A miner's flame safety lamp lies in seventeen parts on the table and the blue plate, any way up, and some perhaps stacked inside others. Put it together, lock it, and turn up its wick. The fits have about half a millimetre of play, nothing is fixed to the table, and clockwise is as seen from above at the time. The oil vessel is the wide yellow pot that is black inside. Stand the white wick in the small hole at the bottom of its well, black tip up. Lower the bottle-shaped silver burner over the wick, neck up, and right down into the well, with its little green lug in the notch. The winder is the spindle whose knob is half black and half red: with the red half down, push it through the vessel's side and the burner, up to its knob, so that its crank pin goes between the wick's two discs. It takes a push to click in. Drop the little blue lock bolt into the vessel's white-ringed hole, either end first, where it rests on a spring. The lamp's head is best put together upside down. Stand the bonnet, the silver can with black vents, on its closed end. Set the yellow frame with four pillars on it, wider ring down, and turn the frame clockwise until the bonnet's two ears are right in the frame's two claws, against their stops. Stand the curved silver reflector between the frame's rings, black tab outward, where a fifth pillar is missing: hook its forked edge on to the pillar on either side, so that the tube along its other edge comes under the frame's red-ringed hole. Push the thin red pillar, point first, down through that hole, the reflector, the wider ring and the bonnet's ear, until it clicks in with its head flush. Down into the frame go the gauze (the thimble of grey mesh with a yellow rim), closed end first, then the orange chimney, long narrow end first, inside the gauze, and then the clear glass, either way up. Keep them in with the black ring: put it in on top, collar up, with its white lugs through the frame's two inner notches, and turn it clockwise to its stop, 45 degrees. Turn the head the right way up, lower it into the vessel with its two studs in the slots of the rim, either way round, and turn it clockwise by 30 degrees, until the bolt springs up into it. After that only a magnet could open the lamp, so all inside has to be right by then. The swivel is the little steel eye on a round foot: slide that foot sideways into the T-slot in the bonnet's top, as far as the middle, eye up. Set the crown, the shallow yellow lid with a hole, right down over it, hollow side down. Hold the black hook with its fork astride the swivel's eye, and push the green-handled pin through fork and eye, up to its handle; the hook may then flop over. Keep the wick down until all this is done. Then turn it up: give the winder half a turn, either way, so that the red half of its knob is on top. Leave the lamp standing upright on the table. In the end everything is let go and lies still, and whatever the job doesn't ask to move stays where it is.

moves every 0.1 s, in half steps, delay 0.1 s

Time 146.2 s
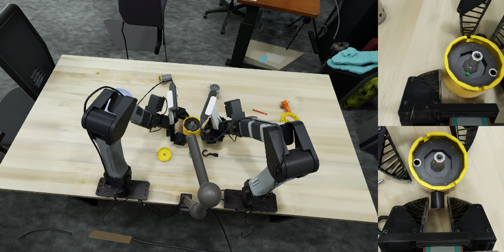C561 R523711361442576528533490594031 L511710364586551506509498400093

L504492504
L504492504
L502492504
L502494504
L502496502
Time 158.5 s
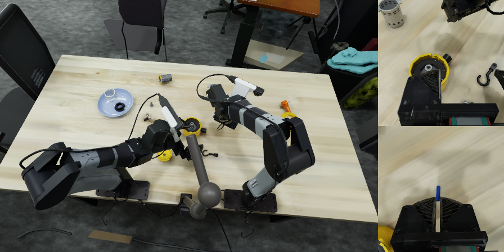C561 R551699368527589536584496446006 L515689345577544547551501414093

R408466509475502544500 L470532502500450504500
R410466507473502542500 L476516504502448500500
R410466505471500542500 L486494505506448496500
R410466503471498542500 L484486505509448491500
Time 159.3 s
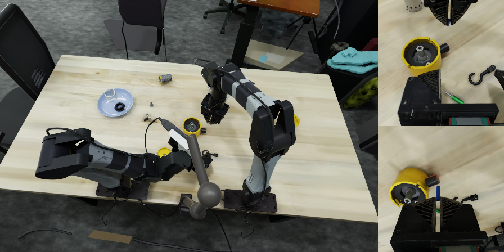C561 R528690361490599494583505444006 L517694337556543571577506436093

R410466501469496542500 L488532501508444475500
R409478495471494536500 L487514509508456475500
R413488490474492530500 L483492513508470477500
R421498488480492524500 L485474515507480481500
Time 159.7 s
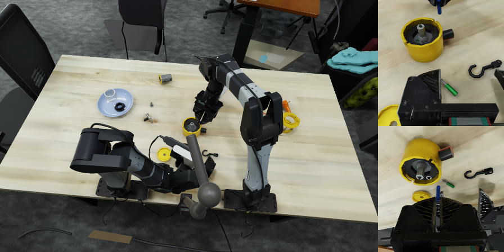C561 R518687358474593473582506443006 L517702335543539581588504452093

R437498495489492519500 L489480511507488489500
R454508499497494512500 L492484507506490494500
R468516504500496506500 L492486507506492496500
R476524506500496502500 L494488504504494496500
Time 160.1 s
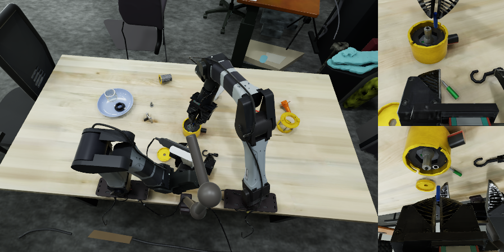C561 R512687356468588464581506442006 L517700336540536584590499457093

R480528503498496498500 L494494502
R480530503 L496498500
R482530503
R482528503500498498500
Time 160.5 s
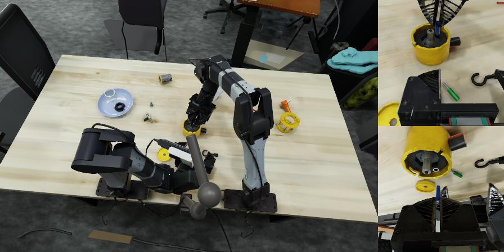C561 R511690356468587462582505442006 L516699337539534586591499459093

R484530499
R484526499
R484520499
R484516501
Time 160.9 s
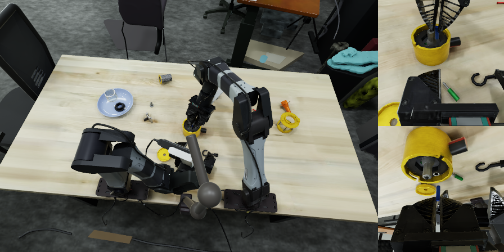C561 R511692356469587462581504442006 L516699337539534586591499459093

R484514501
R484514501
R484514501
R488512501
R494508500
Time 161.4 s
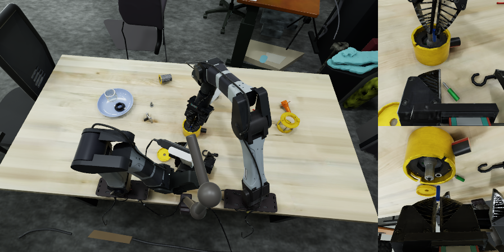C561 R510693356469587462582504443006 L516699337539534586591499459093

R498504502
hold
hold
hold
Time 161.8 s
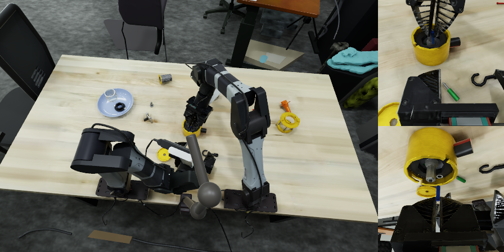C561 R509694356469587461582504443006 L516699337539534586591499459093

R502506500498500498500
R502512500
R502516500496500496500
R502518500496500496500
R502518502496500496500
R502516502
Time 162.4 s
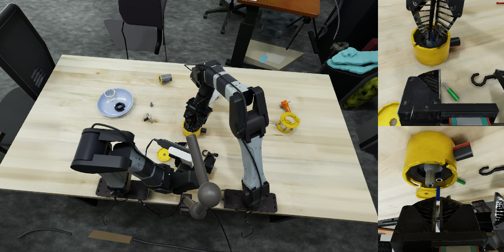C561 R509696356470586459582501443006 L516699337539534586591499459093

R500510504
R502504502
hold
hold
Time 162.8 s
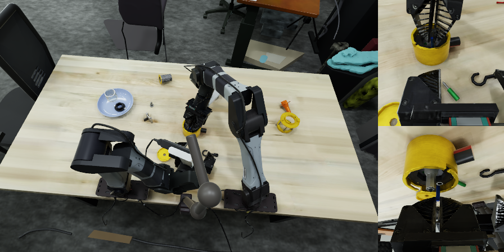C561 R509698356470586459582501443006 L516699337539534585591499459093

hold
hold
hold
R502502500498500498500
R502502498
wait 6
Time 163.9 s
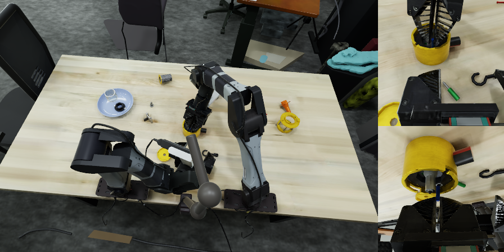C561 R509698356471586458582500443006 L516699337539534585591499459093

hold
hold
hold
hold
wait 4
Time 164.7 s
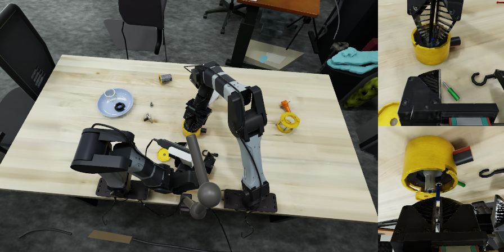C561 R509698356471586458582500443006 L516699337539534585591499459093

hold
R500504500498500498500
R500510498
R500516498496500498500
R502522496494500496500
R502524496492498497500
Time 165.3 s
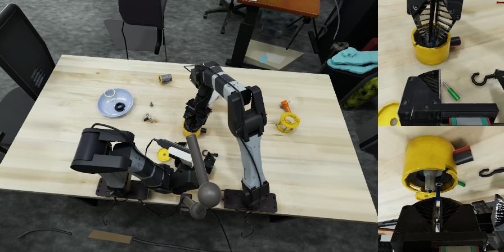C561 R509698356471586458582499442006 L516699337539534585591499459093

R502524496494498496500
R502518496
R502514496
R500508498498500500500
